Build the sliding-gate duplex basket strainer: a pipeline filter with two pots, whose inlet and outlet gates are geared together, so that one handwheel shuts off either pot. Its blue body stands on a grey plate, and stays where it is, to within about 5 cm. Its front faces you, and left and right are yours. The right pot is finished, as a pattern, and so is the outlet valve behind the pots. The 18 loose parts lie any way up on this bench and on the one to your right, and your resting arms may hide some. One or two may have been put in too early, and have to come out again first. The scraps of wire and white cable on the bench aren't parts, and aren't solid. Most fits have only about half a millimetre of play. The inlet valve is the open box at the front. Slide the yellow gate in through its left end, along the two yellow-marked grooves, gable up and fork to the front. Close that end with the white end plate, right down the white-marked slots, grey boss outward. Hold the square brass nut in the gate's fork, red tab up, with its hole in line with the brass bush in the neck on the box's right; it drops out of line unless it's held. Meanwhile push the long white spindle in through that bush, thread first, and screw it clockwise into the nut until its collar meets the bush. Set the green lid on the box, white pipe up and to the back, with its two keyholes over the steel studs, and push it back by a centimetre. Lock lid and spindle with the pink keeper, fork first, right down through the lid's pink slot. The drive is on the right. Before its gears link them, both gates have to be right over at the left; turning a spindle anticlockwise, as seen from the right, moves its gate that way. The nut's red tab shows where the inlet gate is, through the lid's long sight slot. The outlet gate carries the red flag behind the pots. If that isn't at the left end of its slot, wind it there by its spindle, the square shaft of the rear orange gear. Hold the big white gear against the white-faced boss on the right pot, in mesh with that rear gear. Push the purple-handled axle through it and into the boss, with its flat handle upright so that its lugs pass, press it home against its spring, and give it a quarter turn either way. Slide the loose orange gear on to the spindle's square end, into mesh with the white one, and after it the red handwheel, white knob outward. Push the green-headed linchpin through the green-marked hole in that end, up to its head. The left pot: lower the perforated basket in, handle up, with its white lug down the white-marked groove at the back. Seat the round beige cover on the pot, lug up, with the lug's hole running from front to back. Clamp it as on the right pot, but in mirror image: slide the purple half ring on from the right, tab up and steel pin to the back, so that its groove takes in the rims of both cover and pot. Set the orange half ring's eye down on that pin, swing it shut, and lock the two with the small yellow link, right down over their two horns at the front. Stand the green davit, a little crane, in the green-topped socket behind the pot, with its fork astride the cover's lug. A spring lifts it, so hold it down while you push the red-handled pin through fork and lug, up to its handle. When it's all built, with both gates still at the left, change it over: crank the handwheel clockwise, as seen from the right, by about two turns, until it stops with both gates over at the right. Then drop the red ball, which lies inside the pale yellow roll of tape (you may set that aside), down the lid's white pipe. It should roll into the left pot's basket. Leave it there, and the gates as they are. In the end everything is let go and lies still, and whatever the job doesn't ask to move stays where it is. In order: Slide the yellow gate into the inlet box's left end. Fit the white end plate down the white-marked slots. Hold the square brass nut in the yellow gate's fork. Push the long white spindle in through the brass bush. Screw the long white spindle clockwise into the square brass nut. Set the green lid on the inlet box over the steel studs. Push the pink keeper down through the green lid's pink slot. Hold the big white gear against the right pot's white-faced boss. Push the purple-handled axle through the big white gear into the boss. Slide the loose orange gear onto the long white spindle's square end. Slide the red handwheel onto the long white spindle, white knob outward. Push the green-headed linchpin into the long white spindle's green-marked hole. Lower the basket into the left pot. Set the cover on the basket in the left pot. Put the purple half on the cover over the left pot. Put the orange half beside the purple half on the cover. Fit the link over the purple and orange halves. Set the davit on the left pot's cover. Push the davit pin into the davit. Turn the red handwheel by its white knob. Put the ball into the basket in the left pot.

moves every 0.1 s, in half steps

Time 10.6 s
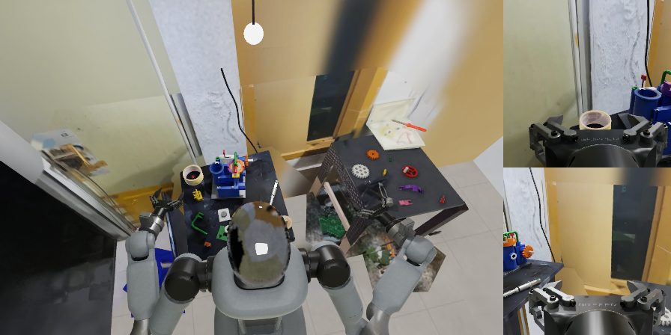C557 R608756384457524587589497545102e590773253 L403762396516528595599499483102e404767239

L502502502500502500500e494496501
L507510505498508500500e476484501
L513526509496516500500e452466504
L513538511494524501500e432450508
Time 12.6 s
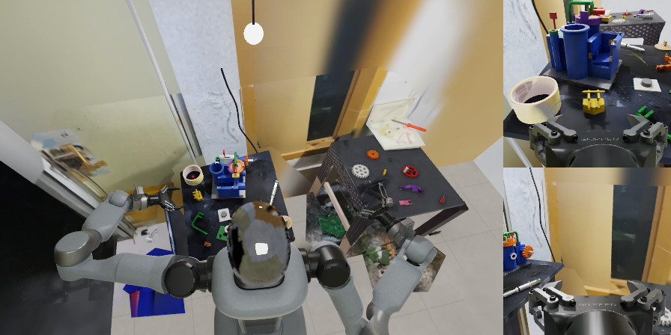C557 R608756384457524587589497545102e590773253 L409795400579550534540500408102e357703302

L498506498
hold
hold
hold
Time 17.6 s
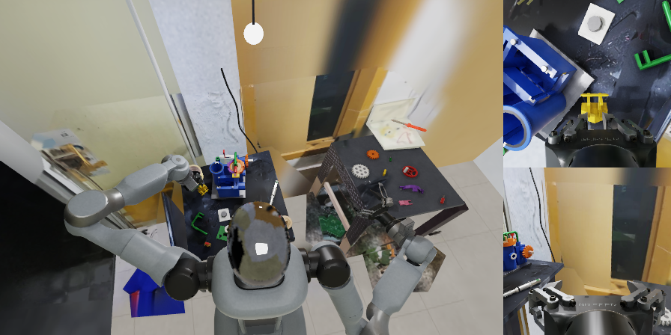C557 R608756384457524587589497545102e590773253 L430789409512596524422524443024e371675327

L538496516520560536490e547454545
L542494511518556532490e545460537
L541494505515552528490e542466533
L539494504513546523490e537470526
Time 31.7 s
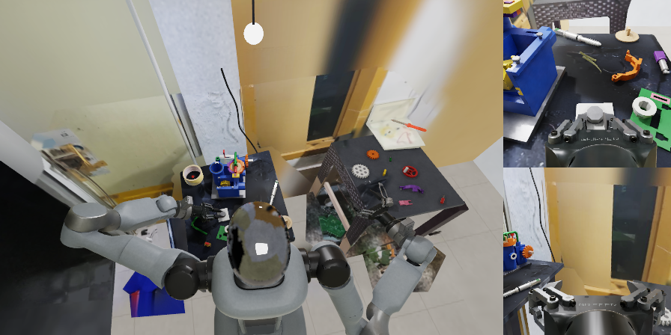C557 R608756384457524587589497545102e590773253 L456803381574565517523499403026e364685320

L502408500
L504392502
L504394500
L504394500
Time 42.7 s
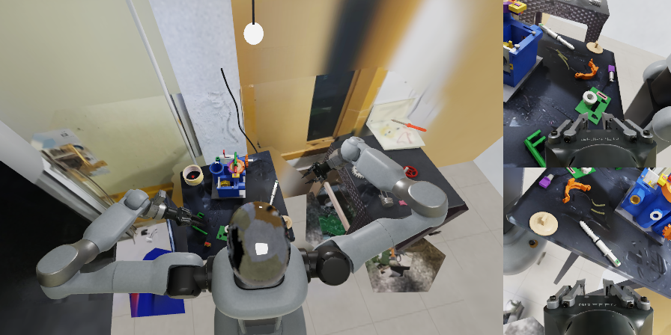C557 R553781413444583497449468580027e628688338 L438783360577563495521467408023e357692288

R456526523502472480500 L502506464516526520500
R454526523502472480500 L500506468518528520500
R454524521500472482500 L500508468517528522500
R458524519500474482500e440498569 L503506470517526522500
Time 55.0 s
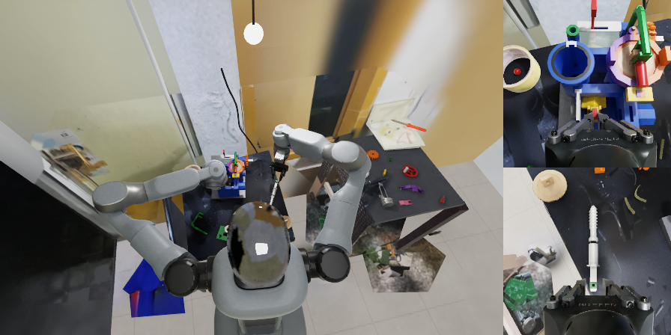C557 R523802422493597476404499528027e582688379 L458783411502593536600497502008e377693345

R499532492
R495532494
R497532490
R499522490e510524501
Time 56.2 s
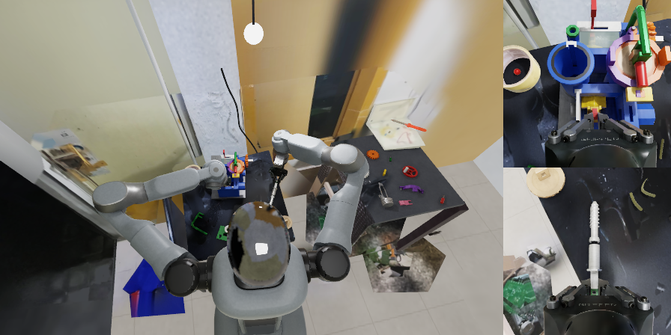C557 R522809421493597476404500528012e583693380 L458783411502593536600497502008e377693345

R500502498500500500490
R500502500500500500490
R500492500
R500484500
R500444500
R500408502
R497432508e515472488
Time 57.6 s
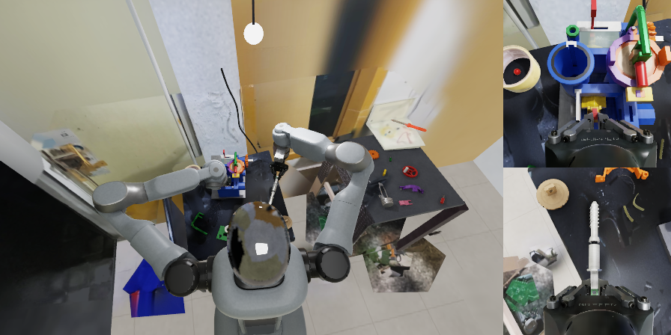C557 R522797420493597476404500528012e585688378 L458783411502593536600497502008e377693345

R500494498496520498490
R500492496493528495490
R499490494491532493490
R498490496493534493490e484476500
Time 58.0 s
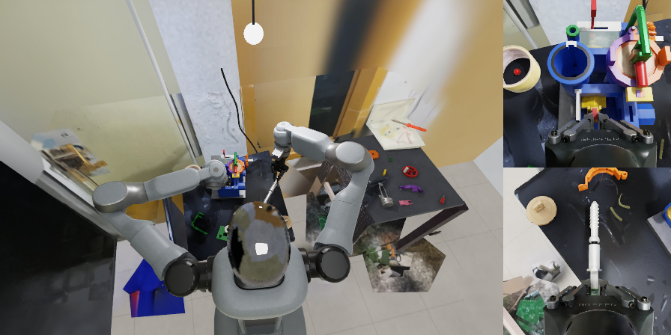C557 R522795419490596472413505549012e585688378 L458783411502593536600497502008e377693345

R498490496493534493490e484470498
R502490496493534493490
R501490492491534493490
R499490490491534493490
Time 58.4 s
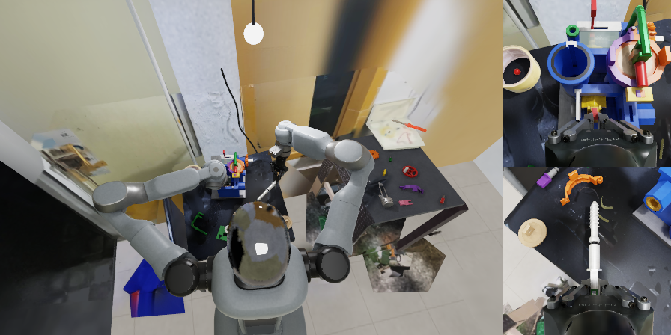C557 R521793417487594469429513569012e583684378 L458783411502593536600497502008e377693345

R497490492493534493490e495478494
R499490492493534493490e495476494
R501492492493534493490
R499494490491534495490
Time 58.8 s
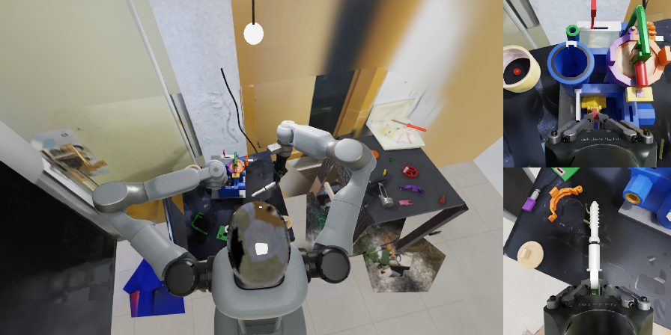C557 R521792415484593467447520582012e583681377 L458783411502593536600497502008e377693345

R499494490491534495490
R497496490493534493490e501484494
R497496490493534493490e499482494
R502498496495518494490
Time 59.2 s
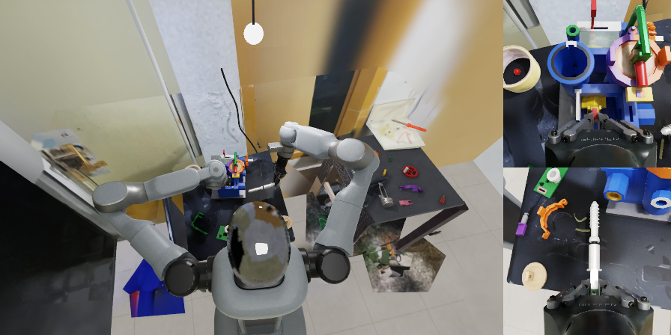C557 R520791412479592466472528592012e585679376 L458783411502593536600497502008e377693345

R502498496496520496490
R497496494493532495490
R499498494491534495490
R499500494491534495490
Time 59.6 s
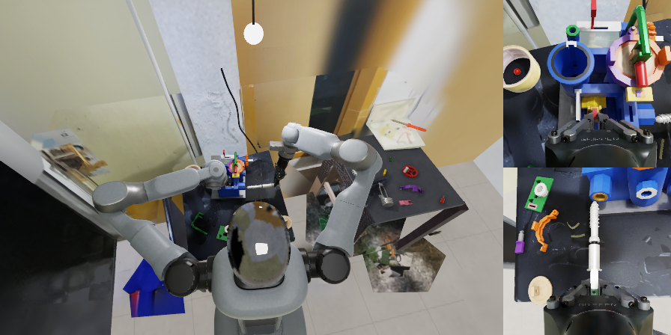C557 R520790411475591466493533594012e586679375 L458783411502593536600497502008e377693345

R502502498496520496490e498488496
Re492486499
hold
hold
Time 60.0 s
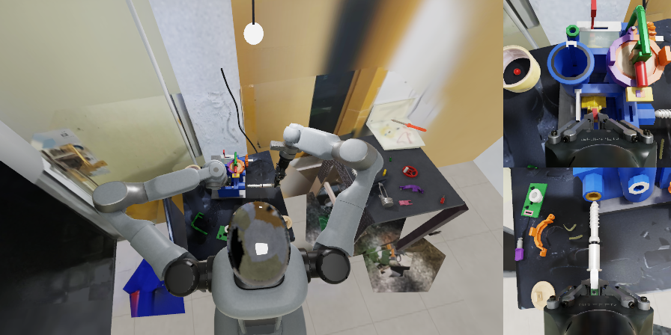C557 R520791411474590466499535594012e586678374 L458783411502593536600497502008e377693345

hold
R496498500500498502490
R492500499500498504490
R490500499
R488500499e482490504
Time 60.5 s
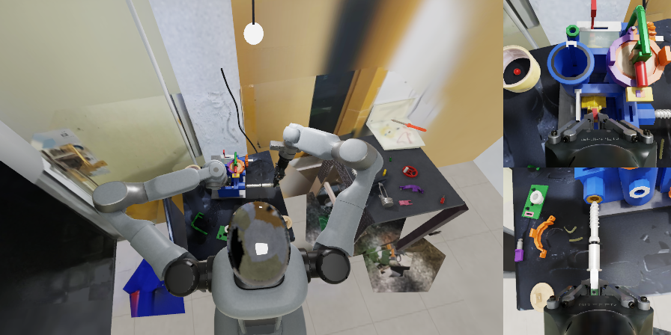C557 R518790411473590466497535594012e586678374 L458783411502593536600497502008e377693345

R490502499e478488505
R494500503
R492500503
R490500503
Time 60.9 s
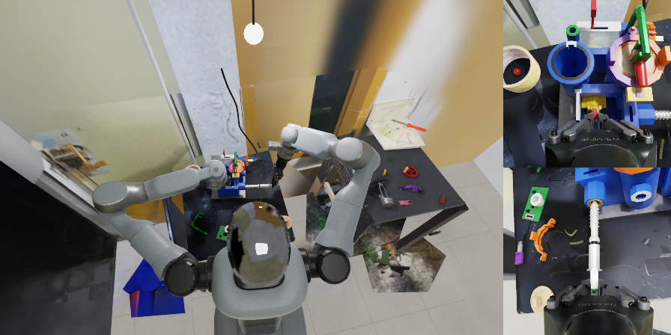C557 R517791410473590466497535594012e583676375 L458783411502593536600497502008e377693345

R492500501
R492500501e482490502
R492500501e480488502
R496500502
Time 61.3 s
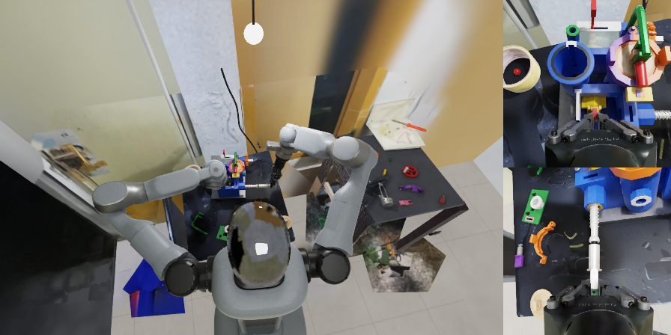C557 R515791410473590466497535594012e580675375 L458783411502593536600497502008e377693345

R496500502
R496500500
R494500501
R492500501
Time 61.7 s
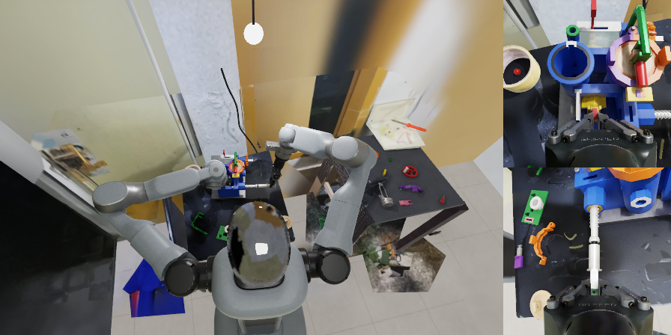C557 R514791410473590466497535594012e580674375 L458783411502593536600497502008e377693345

R490500501e484494504
R488500501e482494504
R490500501
R492500501
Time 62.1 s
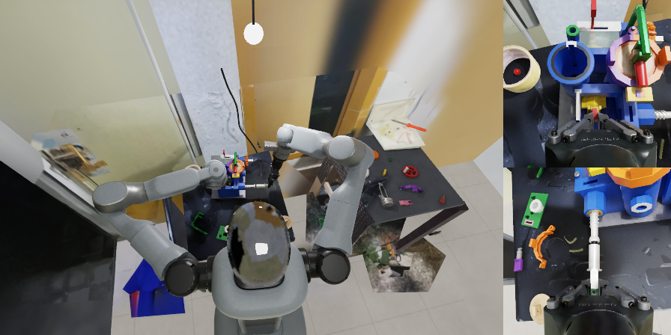C557 R512791410473590466497535594012e577674376 L458783411502593536600497502008e377693345

R492500501
R488498501
R486500502
R490502501
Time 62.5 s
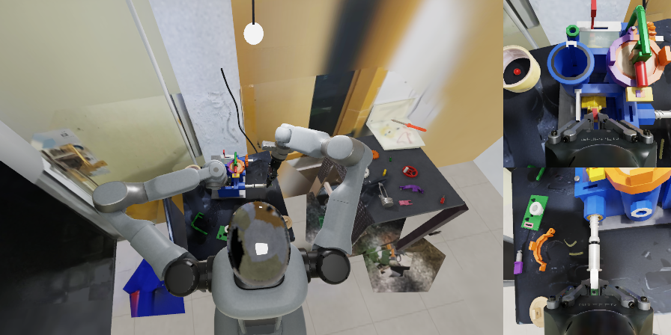C557 R510790410473590466497534594012e576674376 L458783411502593536600497502008e377693345

R492502501
R490500501
R486500500
R490500499
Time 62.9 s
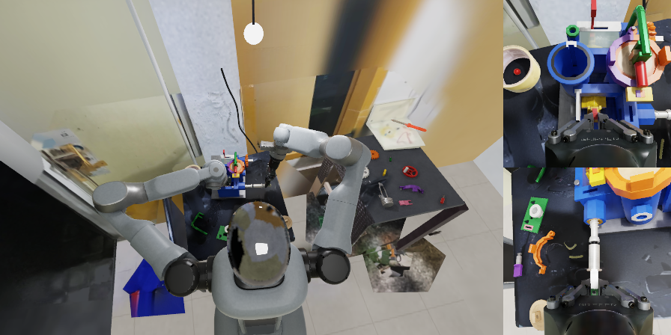C557 R508790410473590466497534594012e575674377 L458783411502593536600497502008e377693345

R490502501
R488502501
R486500500
R490500501
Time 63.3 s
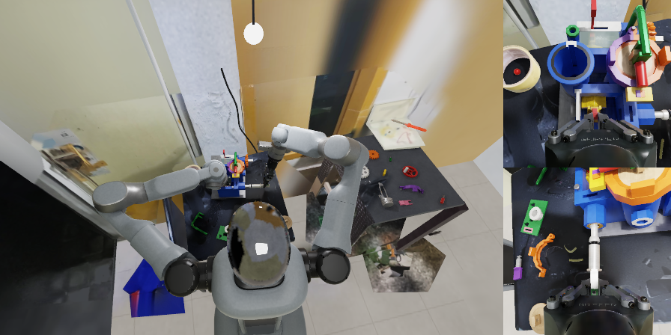C557 R506790410473590466497534594012e574674377 L458783411502593536600497502008e377693345

R490500501
R488502499
R488502499
R490502501
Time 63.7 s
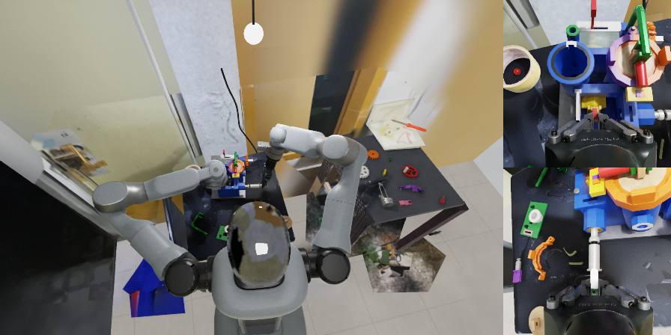C557 R504790410473590466497534594012e573674377 L458783411502593536600497502008e377693345

R490500501
R488500499
R488500499
R490500501
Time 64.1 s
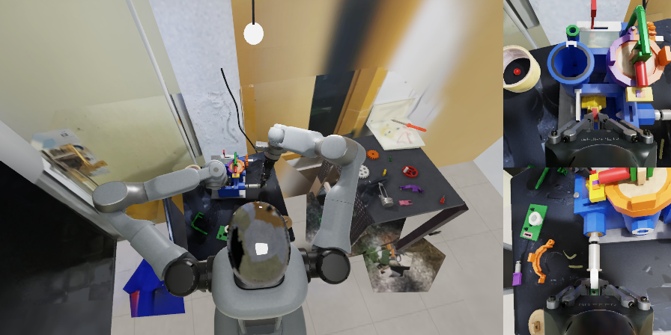C557 R502790410473590466497534594012e571674378 L458783411502593536600497502008e377693345

R490500501
R488502499
R488502499
R490500499
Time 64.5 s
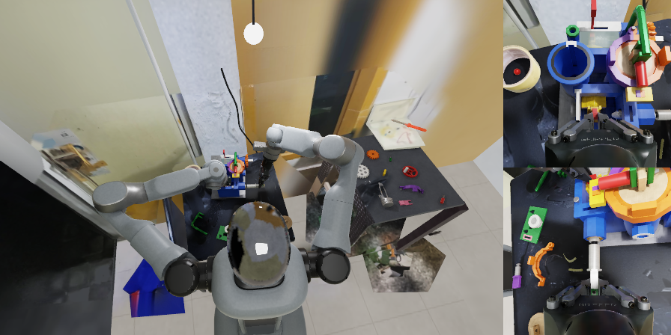C557 R500790410473590466497534594012e570675378 L458783411502593536600497502008e377693345

R490500501
R488500499
R486500500
R488500499
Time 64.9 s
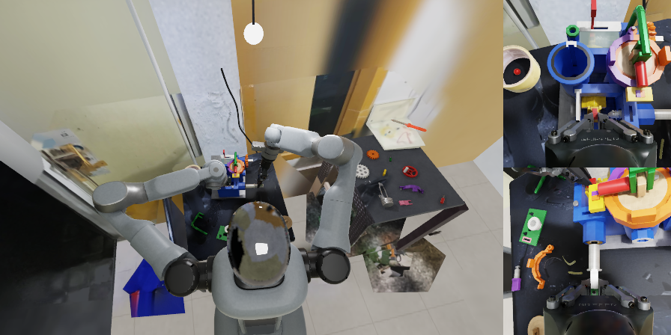C557 R499790410473590466497534594012e569675379 L458783411502593536600497502008e377693345

R488500499
R488500499
R486500500
R488500499
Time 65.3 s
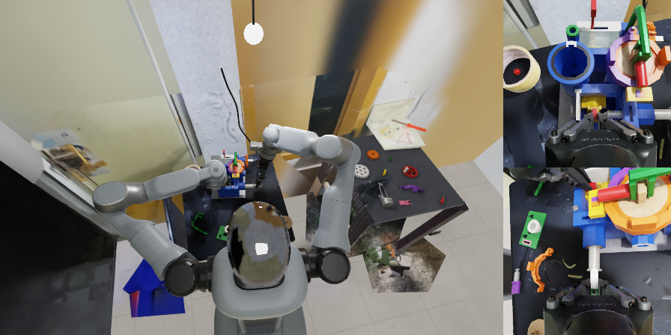C557 R497790410473590466497534594012e568675379 L458783411502593536600497502008e377693345

R488500499
R488500499
R486500500
R488500499
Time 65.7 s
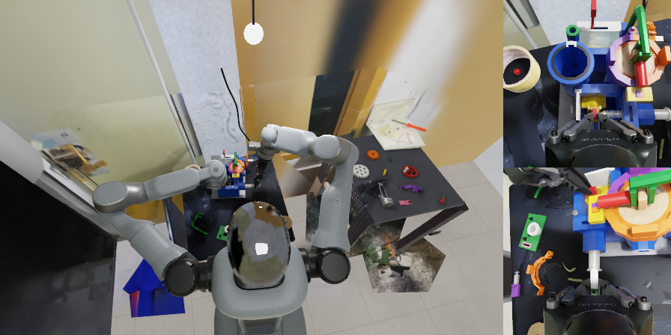C557 R495790410473590466497534594012e566675379 L458783411502593536600497502008e377693345

R488500499
R488500499
R486500500
R488500499
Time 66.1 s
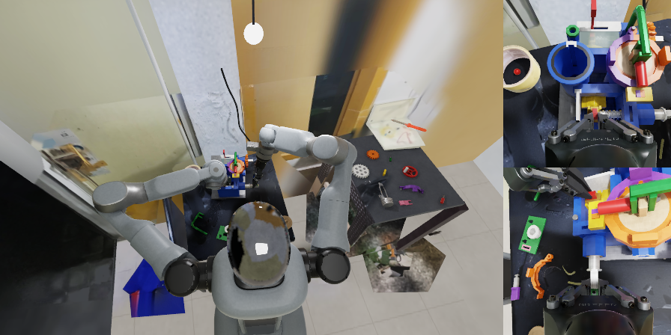C557 R493790410473590466497534594012e565676380 L458783411502593536600497502008e377693345

R490500499
R492500499
R490500499
R490500499
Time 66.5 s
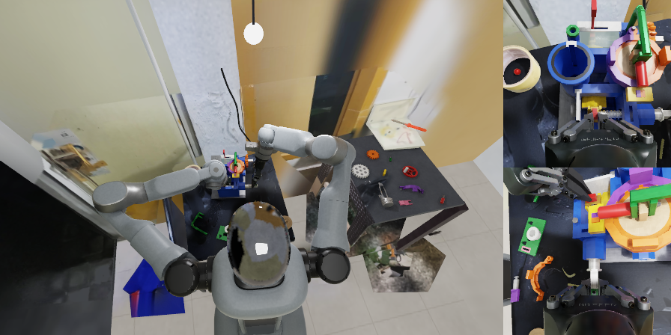C557 R492790410473590466498534594012e564676380 L458783411502593536600497502008e377693345

R490500499
R488500499
R490500499
R488500497
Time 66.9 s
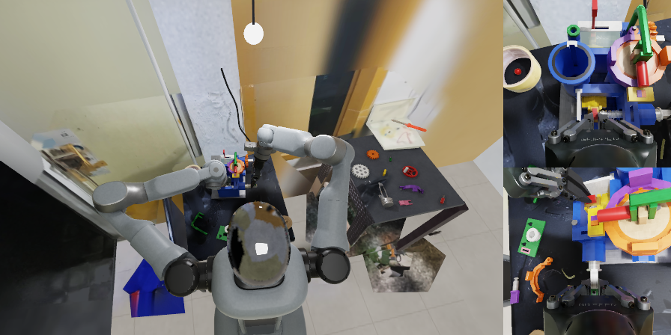C557 R491791410473590466498534594012e564676380 L458783411502593536600497502008e377693345

R500500500
hold
hold
hold
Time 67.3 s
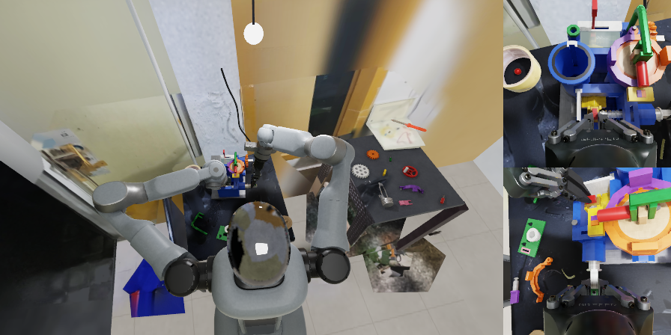C557 R491791410473590466498534594012e564676380 L458783411502593536600497502008e377693345

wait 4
R496500498487504506490
R496498496471506513490
R494498501470510522490
R494498501473514525490
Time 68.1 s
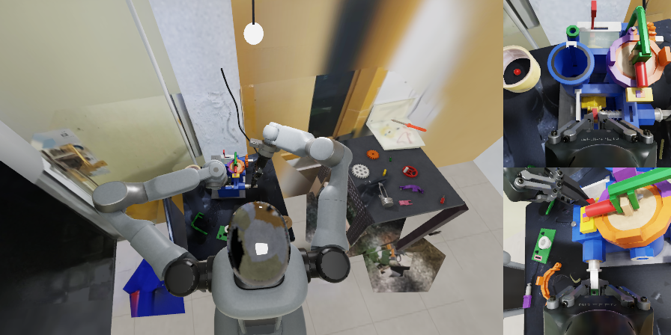C557 R491791410465582455498548588012e565684383 L458783411502593537600497502008e377693345

R494498501475518527490
R494498501477520527490
R496498500479520527490
R496496500481522526490
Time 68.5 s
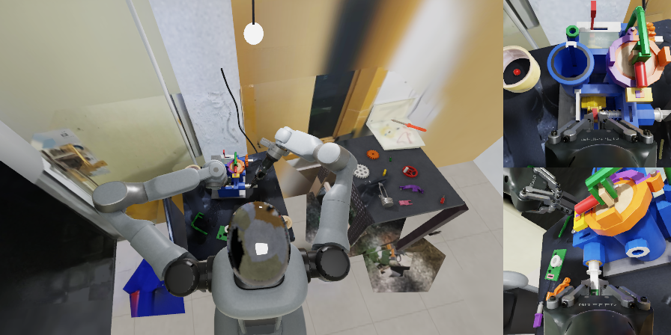C557 R489790409441562448498563578012e574696383 L459783411502593537600497502008e377693345

R498498500481524526490
R498498502481524526490
R498498502481524524490
R500498500483524524490
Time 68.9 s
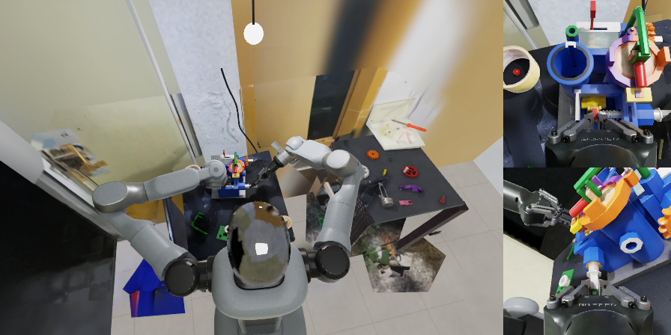C557 R489790409423543453498572569012e583706381 L459783411502593537600497502008e377693345

R500498500482526522490
R500498500480526522490
R500500500480526520490
R500500500480528520490
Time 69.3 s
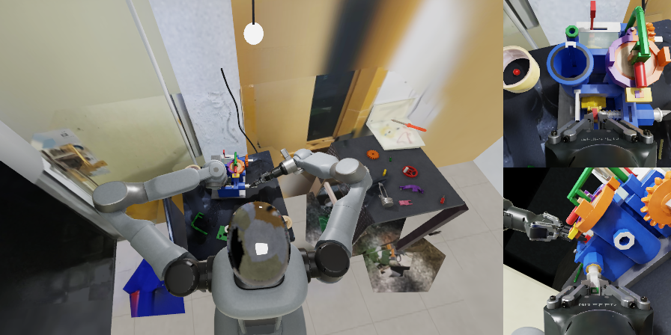C557 R488789410410524465498581559012e592714377 L459783411502593537600497502008e377693345

R502500500480528518490
R502500500478528517490e526516483
R502500498476526515490e521508488
R502502496473526511490
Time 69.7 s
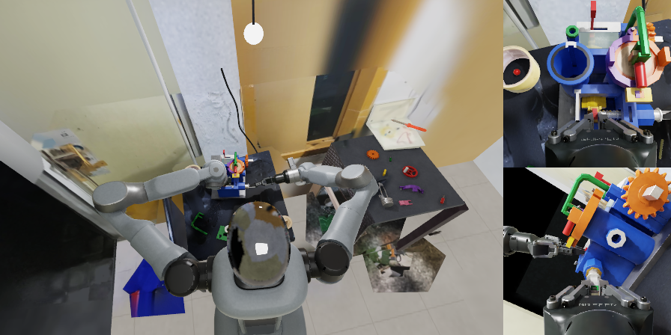C557 R487788410402508482498589545012e598718374 L459783411502593537600497502008e377693345

R502502496469520508490
R502502496466516506490e504500498
R502502496464512504490e494490505
R501504494464508500490
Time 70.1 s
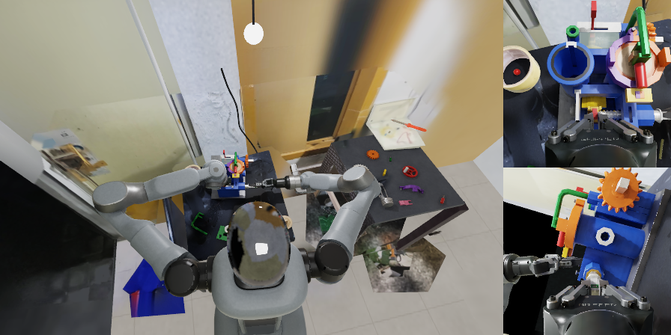C557 R488788410400500492498597525012e600719373 L459783411502593537600497502008e377693345

R500502496462506498490
R500502496462506498490e491480509
R500502496464508498490e485472512
R500502496464508498490
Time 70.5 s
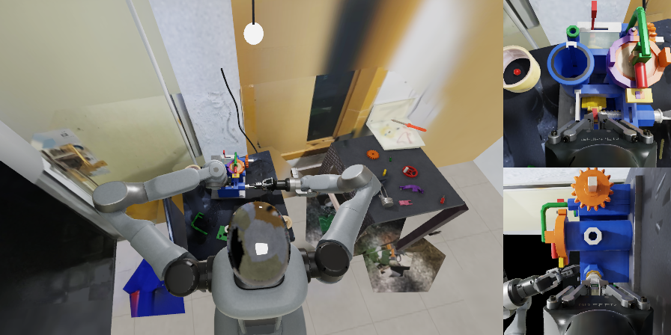C557 R487788410400499499499600494012e599716374 L458783411502593537600497502008e377693345

R499500494464508498490
R500500496463508496490
R500500496463506496490e494472505
R500500496463506496490e493470507
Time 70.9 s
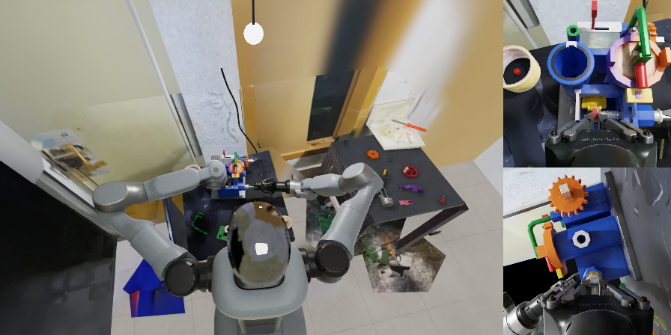C557 R487789410400502505500594467012e599713374 L458783411502593536600497502008e377693345

R500500496479504496490
R500498496
R502498496
hold
